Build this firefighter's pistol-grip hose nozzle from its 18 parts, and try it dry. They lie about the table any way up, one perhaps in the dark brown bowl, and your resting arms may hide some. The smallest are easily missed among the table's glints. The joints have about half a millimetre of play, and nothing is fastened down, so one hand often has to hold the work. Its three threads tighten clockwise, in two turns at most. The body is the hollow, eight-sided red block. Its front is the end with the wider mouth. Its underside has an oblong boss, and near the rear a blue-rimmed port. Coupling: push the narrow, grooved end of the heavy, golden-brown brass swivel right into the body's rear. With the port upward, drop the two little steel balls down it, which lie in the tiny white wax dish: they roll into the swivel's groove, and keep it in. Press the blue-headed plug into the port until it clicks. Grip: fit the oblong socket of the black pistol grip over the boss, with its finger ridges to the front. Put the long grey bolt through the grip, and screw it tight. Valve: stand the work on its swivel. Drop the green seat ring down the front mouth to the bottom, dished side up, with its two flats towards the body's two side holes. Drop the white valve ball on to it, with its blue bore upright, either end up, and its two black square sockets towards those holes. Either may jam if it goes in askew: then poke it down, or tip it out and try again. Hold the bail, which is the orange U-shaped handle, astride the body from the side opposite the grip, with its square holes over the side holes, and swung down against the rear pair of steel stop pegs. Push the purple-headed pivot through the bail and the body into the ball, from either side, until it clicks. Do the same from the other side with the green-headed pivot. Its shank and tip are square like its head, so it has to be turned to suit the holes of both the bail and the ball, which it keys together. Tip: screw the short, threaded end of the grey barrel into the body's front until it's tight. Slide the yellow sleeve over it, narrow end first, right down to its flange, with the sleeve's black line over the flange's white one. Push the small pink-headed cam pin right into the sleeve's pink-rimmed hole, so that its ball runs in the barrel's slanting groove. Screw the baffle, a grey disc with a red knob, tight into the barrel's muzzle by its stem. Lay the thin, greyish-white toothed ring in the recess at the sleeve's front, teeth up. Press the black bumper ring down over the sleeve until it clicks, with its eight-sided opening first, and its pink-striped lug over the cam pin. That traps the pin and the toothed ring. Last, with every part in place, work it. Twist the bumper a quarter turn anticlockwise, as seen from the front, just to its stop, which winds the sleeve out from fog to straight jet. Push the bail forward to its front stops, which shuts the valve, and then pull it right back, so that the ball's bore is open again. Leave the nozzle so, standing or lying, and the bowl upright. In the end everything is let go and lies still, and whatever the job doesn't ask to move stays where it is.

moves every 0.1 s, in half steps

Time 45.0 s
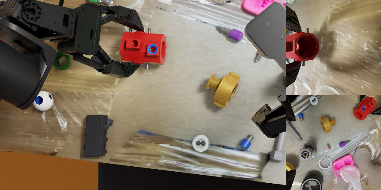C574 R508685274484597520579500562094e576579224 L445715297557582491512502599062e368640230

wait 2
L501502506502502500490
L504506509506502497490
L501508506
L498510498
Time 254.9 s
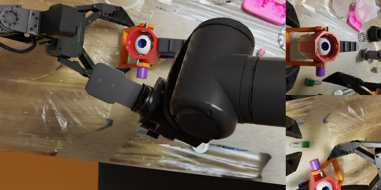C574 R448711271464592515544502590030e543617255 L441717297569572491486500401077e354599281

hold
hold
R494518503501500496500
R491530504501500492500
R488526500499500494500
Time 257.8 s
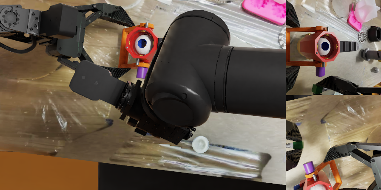C574 R445709272470594514545501589016e538619258 L441717297569572491486500401077e354599281

R498384545503512504490
R500388557503516504490
R504402575505524503490
R503414583505530503490
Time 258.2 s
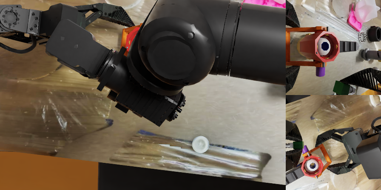C574 R446689282470594519557502582016e539615262 L441717297569572491486500401077e354599281

R507436580503536504490
R508454578502538502490e503480518
R508472568500540500490e499486516
R509480561500538498490
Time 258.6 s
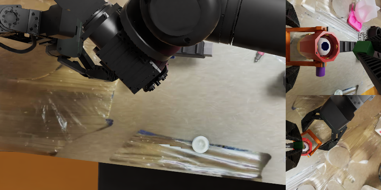C574 R447681296476593527577502563016e539612264 L441717297569572491486500401077e354599281

R506488552498536498490
R504492552498538500490
R503498548496538501490
R502504542496538499490e482498513
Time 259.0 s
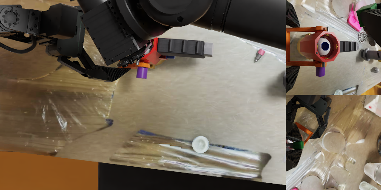C574 R448680306485594530592502540016e536613265 L441717297569572491486500401077e354599281

R502510542495538497490e479496518
R504514542495536497490
R504524542495536497490
R501532538493538497490
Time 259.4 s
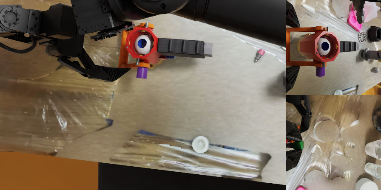C574 R450685315496596529599500513016e531614268 L441717297569572491486500401077e354599281

R500548533493534497490e468502516
R499558529496530499490e470498516
R504550522497520496490
R502542510498512498490
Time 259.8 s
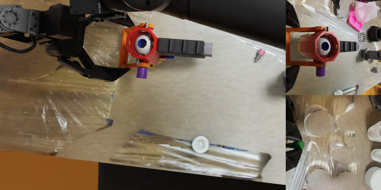C574 R450695320502596526600499495016e525616269 L441717297569572491486500401077e354599281

R498538500498508500490
R499536494
R497530496500504498490e491496508
R500522498e494492511
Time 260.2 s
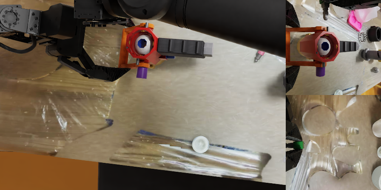C574 R450702319504597525600499491016e523617269 L441717297569572491486500401077e354599281

R500514502500502500490
R499510504
R498512500
R498514498500502500490
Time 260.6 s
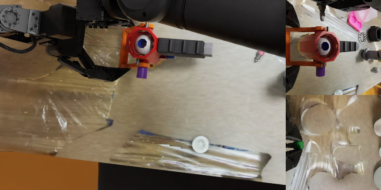C574 R450705319504597525599499489016e522617270 L441717297569572491486500401077e354599281

R500516498
R498510498e496490511
Re498488513
R501494506
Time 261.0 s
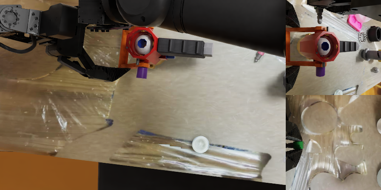C574 R450707319504597525599498489016e522616270 L441717297569572491486500401077e354599281

R499494504
R498496502
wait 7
R501498494498502500490
R500496488496504501490
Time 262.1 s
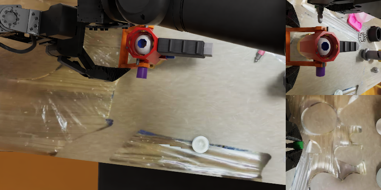C574 R450706318504597525599499488016e522616271 L441717297569572491486500401077e354599281

R500496488
R499500492
hold
hold
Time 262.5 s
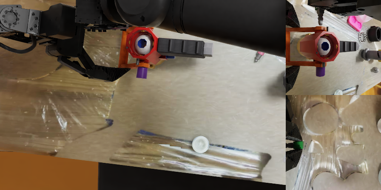C574 R450706317504597524599499487016e522616270 L441717297569572491486500401077e354599281

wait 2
R500502498502502500490
R499502494
R498500488
R499500486
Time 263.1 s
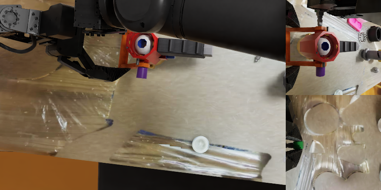C574 R449706316504597525599499486016e523617270 L441717297569572491486500401077e354599281

R502502487e503490508
R499502486e502488510
R501498492
R500498490
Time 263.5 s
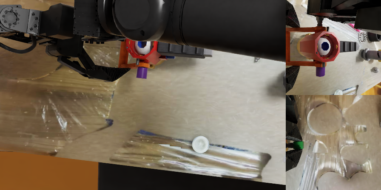C574 R449706314504597525599499486016e523616270 L441717297569572491486500401077e354599281

R501500486
R500502488
R499502486e501492508
R499502484e502490510
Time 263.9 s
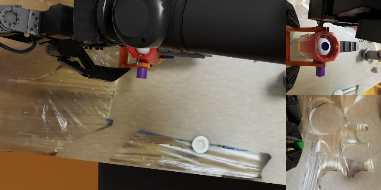C574 R449706312505597525599499485016e524615270 L441717297569572491486500401077e354599281

R499502486
R499500486
R499502482
R499502484
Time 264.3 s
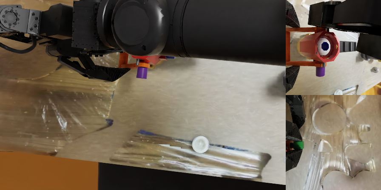C574 R449705310505597525599499486016e524615271 L441717297569572491486500401077e354599281

R500502488e499492506
R501502492e499492508
R501502494
R499502494
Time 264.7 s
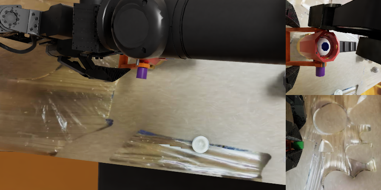C574 R449705309504597525599499486016e524614272 L441717297569572490486500401077e354599281

R499502494
R501502494
R501502494
R499502494
R499502494
R501502494
R501502494
R499502494
R499502494
R501502494
R501502494
R499502494
R499502494
R501502494
R501502494
R499502494
R499502494
R501502494
R499502494
R499502494
R499502494
R502504498
R502506502
R501506496 L500500502
R500506490 L501498504
R499506486e499492508 L499498508
